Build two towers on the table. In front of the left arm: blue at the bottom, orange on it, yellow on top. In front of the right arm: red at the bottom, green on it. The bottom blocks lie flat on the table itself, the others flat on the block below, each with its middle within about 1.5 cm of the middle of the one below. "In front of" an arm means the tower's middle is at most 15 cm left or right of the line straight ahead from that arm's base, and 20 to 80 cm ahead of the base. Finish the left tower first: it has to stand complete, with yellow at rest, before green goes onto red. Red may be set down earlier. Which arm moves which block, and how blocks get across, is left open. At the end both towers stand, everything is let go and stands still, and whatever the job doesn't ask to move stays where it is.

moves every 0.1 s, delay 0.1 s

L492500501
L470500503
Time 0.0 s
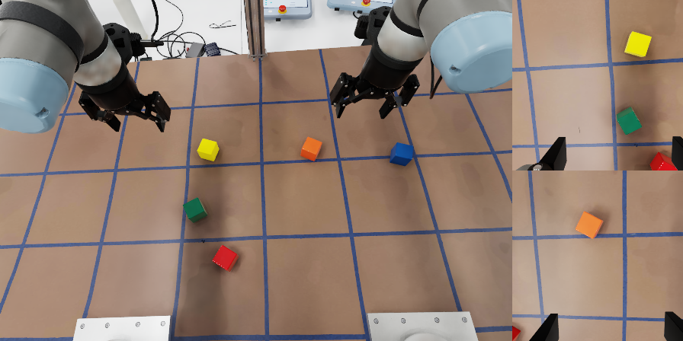C565 R546627335490599496599510500088 L432622330496600502600505497089

L438500504499499499500
L403500502498498498500
L374499496498497498500
L394500494498498498500
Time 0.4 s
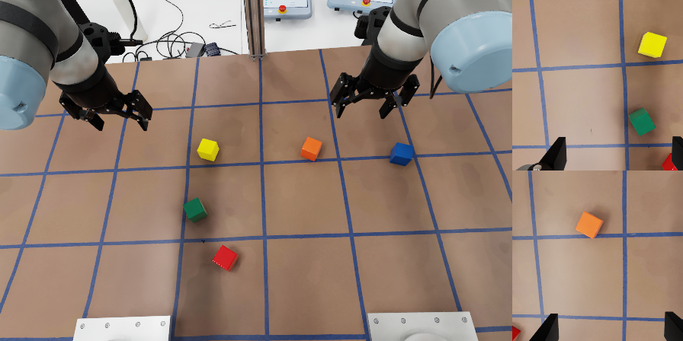C565 R546627335490599496599510500088 L416622332496600501600504498089

L383500485499497498500
L379500476499497497500
L376500467499497497500
L403499471500498498500
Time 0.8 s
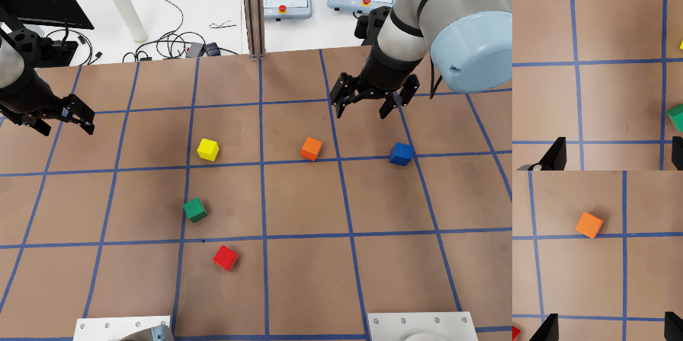C565 R546627335490599496599510500088 L387622328498600500600502500089

L416499469
L438499475500499499500
L458500482
L474500488
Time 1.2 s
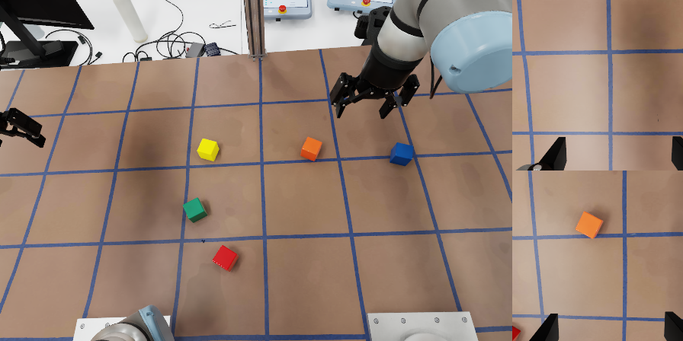C565 R546627335490599496599510500088 L367622322499600500600501502089

L487500493
L494500496
L498500498
hold
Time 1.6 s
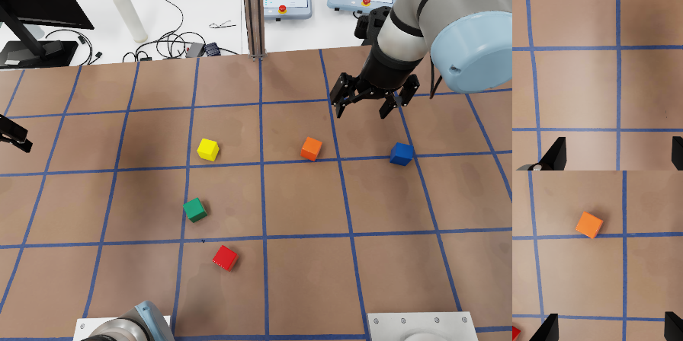C565 R546627335490599496599510500088 L364622320500600500600500502089

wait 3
R506507505
R521525516500503499500
R544552531501507498500
R572582543501512496500
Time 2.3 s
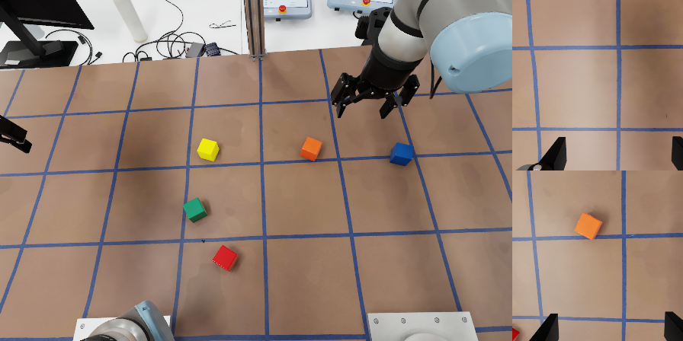C565 R549630337490599496600510499088 L364622320500600500600500502089

R564572536501510496500
R583590537502513495500
R597603530502515495500
R580585522501512496500
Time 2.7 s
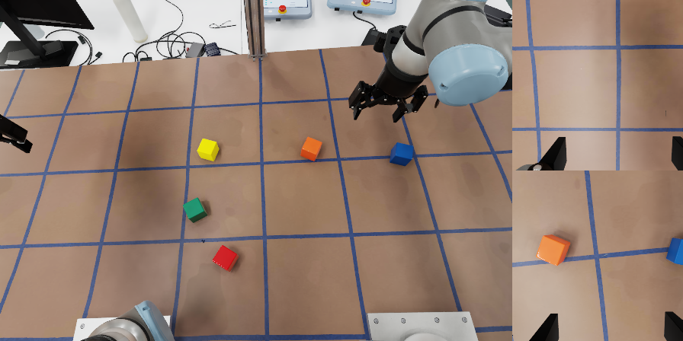C565 R567650347493600498599506489088 L364622320500600500600500502089

R590594514501514495500
R591593505501514495500
R572573501500511496500
R567568495500510496500
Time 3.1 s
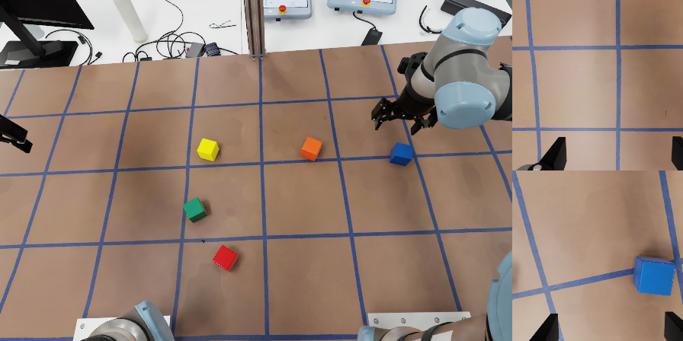C565 R588672351497600500598503478088 L364622320500600500600500502089

R552553493500508497500
R536537494500505498500
R523523496500503499500
R512513497
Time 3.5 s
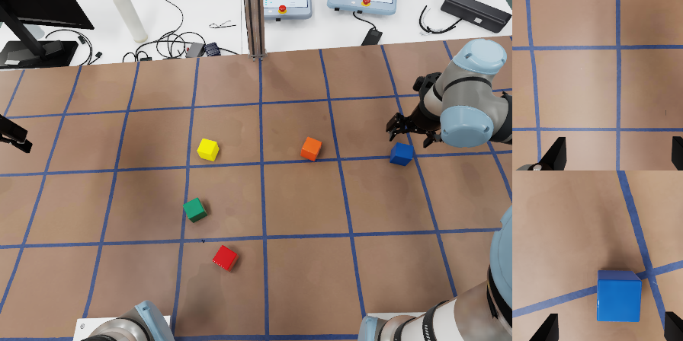C565 R599684349499600500596500472088 L364622320500600500600500502089

R506506498
R503503499
R502502499
hold
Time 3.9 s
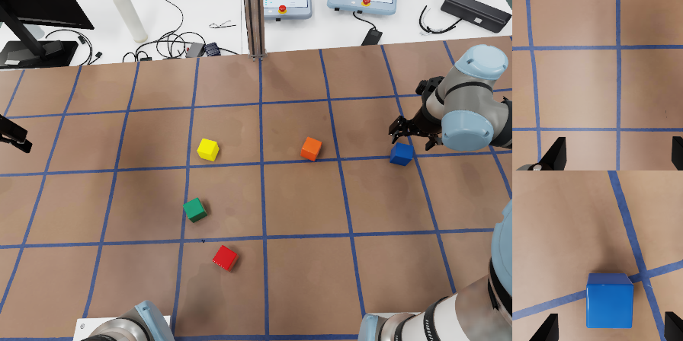C565 R601685349499600500596500472088 L364622320500600500600500502089

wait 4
R500508501500501500500
R499525500500502500500
R499534500500503500500
R499530499
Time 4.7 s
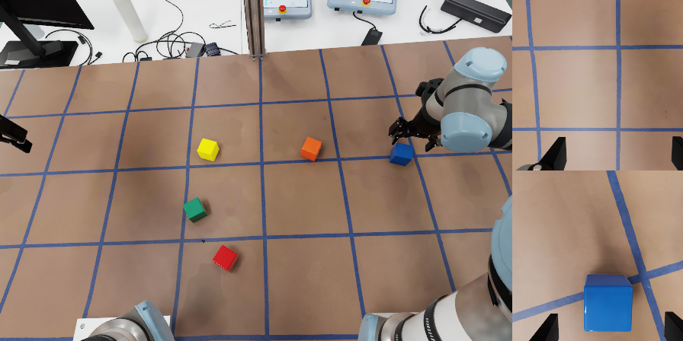C565 R601689349500600500596500471088 L364622320500600500600500502089

R499521499
R499512499
R499506500
R499503500
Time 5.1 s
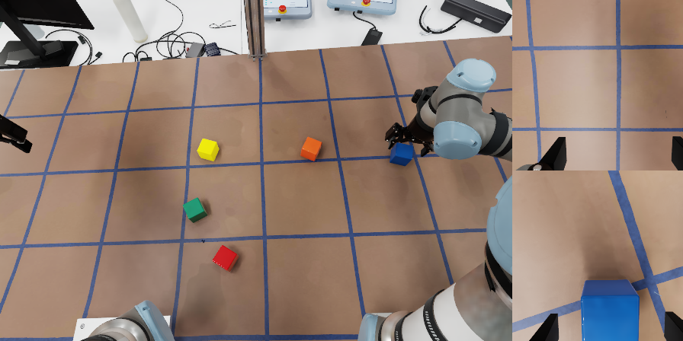C565 R601694349500600500595500469088 L364622320500600500600500502089

hold
hold
hold
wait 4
R500505500500500500460
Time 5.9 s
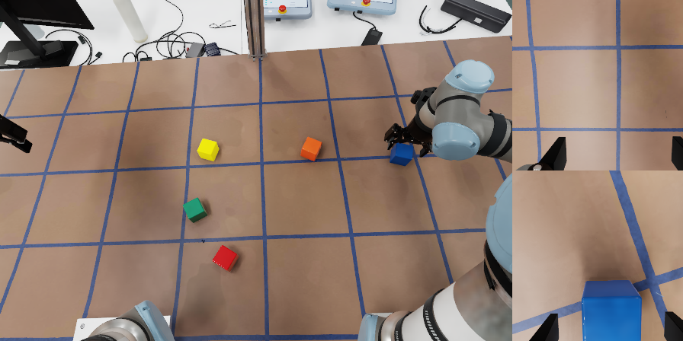C565 R601694349500600500595500469088 L364622320500600500600500502089

R500511500500500500460
R500512500500500500460
R500510500
R500506500500500500460
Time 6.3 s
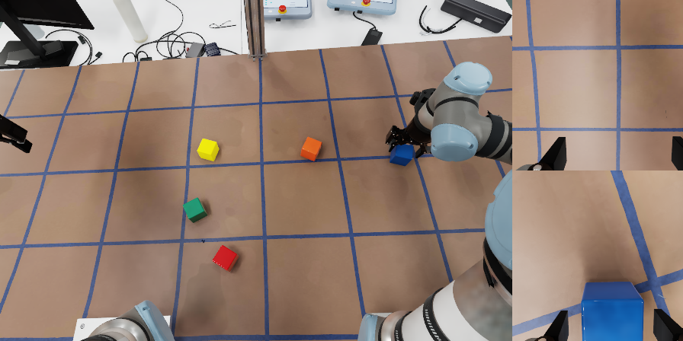C565 R601696349500600500595500469058 L364622320500600500600500502089

R500503500500500500460
R500502500500500500460
R500495500500500500460
R500489499500500500460
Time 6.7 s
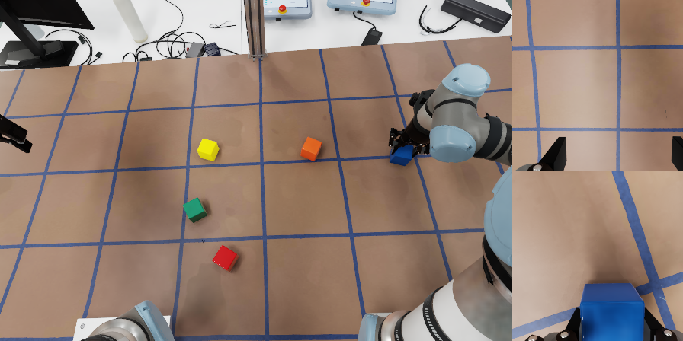C565 R601697349500600500595500469049 L364622320500600500600500502089

R500483499
R500478500
R501474501
R501473502
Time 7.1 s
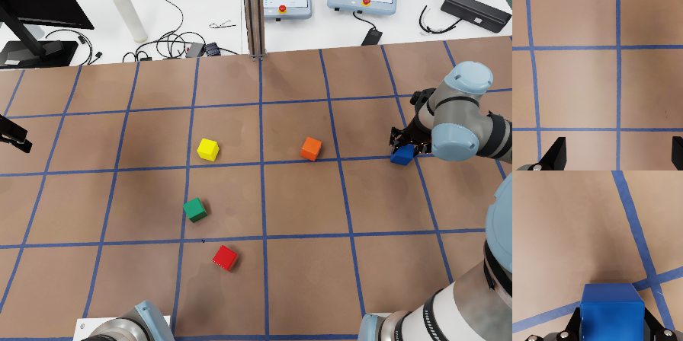C565 R600694348499600499595500469049 L364622320500600500600500502089

R501472501
R501472501
R501478501
R501484501
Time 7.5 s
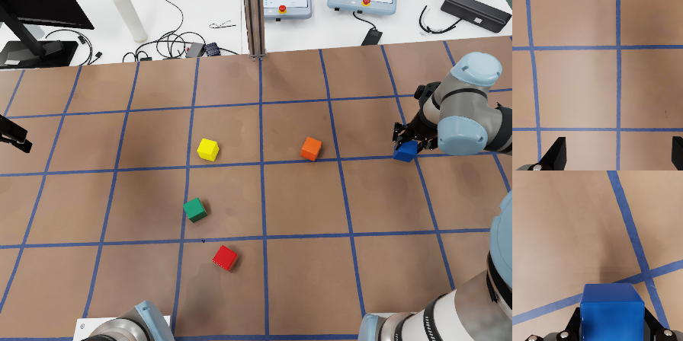C565 R600688348499600499595500469049 L364622320500600500600500502089

R501489502
R501493502
R501496502
R501498501
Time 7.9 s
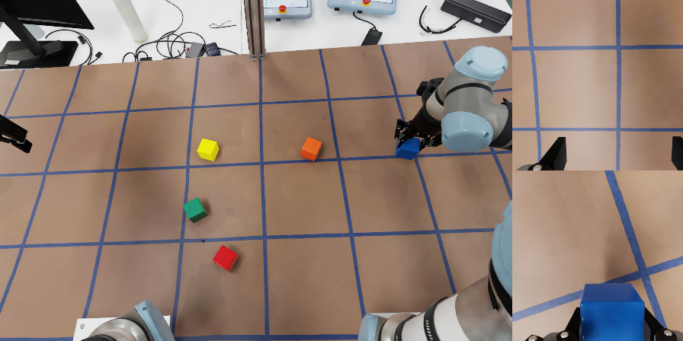C565 R600685349500600500595500469049 L364622320500600500600500502089

hold
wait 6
R499502499
R499502499
hold
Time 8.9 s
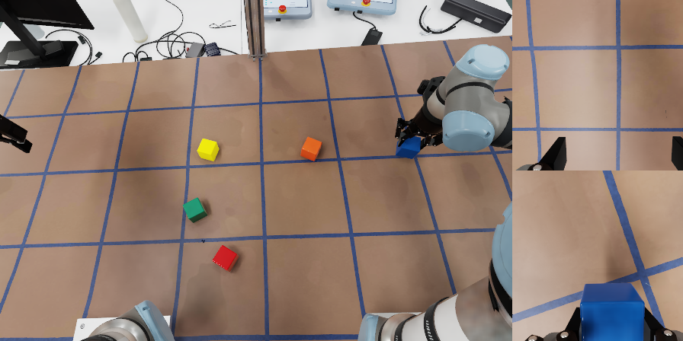C565 R601685349500600500595500469049 L364622320500600500600500502089

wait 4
R495498504
R482496514500499500490
R461493528500497500490
R434488545500495500490
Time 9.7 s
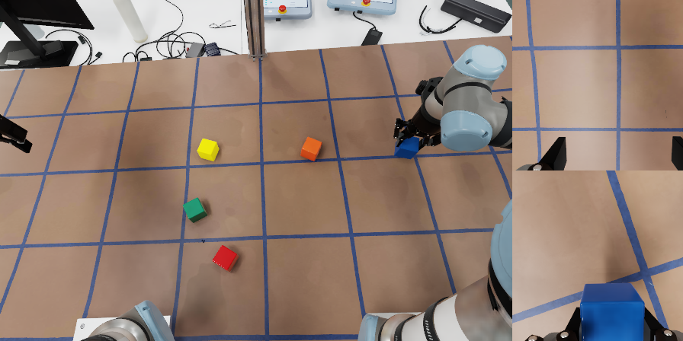C565 R598685350500600500595500470049 L364622320500600500600500502089

R402484558500493500490
R368481565500492500490
R388484552500493500490
R361483549500492500490
